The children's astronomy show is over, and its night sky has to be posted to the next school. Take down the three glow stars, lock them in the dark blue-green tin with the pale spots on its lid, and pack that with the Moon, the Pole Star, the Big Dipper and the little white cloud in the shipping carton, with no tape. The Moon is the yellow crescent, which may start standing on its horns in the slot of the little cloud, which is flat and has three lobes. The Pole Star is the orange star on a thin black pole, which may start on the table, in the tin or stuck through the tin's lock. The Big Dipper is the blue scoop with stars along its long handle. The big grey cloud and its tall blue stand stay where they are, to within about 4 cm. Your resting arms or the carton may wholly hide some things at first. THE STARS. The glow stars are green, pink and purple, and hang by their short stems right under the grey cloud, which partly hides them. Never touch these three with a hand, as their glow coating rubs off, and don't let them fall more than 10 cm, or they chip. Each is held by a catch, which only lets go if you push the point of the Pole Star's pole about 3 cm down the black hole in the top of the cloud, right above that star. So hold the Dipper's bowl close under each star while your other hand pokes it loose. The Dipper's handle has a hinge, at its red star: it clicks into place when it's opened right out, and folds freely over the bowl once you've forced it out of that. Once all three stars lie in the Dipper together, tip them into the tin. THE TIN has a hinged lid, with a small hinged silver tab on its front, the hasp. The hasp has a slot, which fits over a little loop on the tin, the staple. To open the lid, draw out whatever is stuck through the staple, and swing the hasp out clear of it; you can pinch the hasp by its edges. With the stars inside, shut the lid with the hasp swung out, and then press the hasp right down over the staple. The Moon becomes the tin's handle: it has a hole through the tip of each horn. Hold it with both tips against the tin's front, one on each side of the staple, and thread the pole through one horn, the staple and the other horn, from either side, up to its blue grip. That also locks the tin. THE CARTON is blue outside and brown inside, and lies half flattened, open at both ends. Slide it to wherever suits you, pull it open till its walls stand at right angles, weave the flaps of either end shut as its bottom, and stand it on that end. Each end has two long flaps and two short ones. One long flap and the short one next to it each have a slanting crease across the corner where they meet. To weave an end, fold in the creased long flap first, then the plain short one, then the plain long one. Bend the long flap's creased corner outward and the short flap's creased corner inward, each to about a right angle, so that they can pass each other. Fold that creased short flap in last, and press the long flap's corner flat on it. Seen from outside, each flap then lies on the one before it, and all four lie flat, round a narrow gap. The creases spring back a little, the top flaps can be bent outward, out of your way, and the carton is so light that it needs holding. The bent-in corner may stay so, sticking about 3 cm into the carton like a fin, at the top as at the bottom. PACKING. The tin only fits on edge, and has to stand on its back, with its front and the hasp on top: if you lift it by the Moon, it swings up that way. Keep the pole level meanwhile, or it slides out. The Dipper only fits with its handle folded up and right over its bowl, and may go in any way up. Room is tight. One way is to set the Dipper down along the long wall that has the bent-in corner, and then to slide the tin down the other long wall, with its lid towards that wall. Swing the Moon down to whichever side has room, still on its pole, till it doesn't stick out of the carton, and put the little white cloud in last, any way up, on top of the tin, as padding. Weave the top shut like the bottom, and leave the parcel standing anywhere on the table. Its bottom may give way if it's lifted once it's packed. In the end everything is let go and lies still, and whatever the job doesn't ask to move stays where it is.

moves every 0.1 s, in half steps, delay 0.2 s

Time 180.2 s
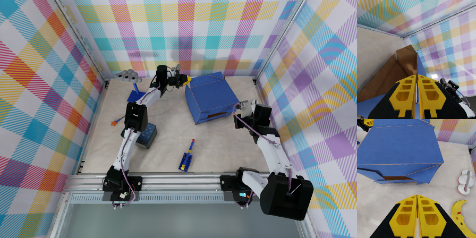C560 R578678355479564574596501527000 L519672419598507517512406467003

R501496504
R501496504
R499496503
hold
hold
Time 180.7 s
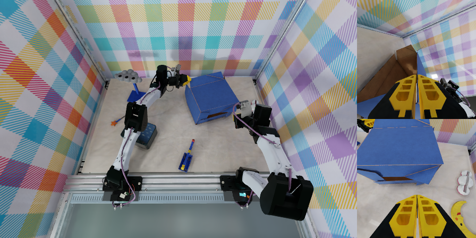C560 R578677356479563575596500527000 L519672419598507517512406467003

hold
R499498527499500498500
R500498553
R496496577498498497500
R498484590499500496500
R503480573505500497500
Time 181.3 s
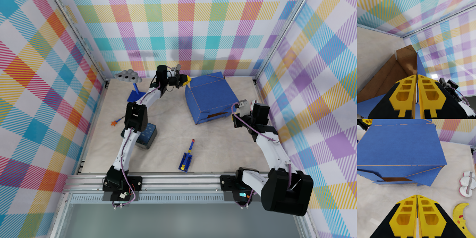C560 R577680359478565573596501528000 L519672419598507517512406467003

R511490548508500497500
R519504528507502500500
R520512523
R522522522506500501500
R519530518504500502500
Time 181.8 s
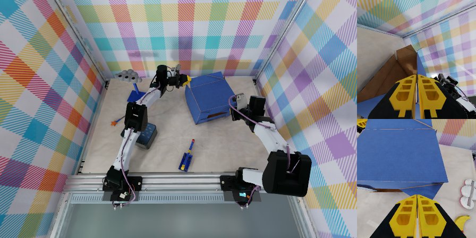C560 R576679368478564574596499530000 L519672419598507517512406467003

R515534519507498503500
R510528522512496504500
R507524529516494506500
R505520533519494507500
R501518533517494508500
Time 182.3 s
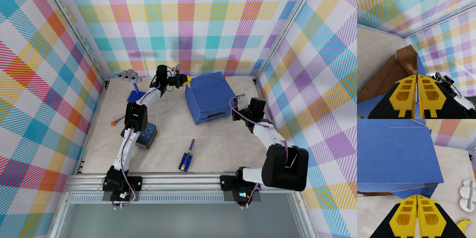C560 R579684371480561577596498527000 L519672419598507517512406467003

R498518533514496507500
R492532513500494507500
R488546493488492508500 L504500495
R506534462480492506500 L507500493
R522522439477492506500 L507500493
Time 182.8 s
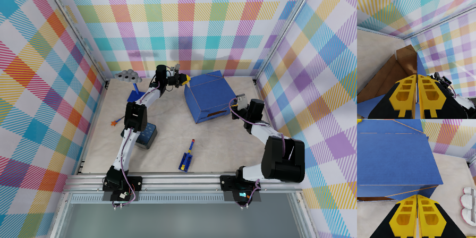C560 R580685376478552583596496528000 L518672420598507519513407467003

R534508424476492504500 L507502493
R523496437484492501500 L507500493
R538470455486484500500 L506500494
R559452470483478500500 L506500494
R554454480486482500500 L502500496
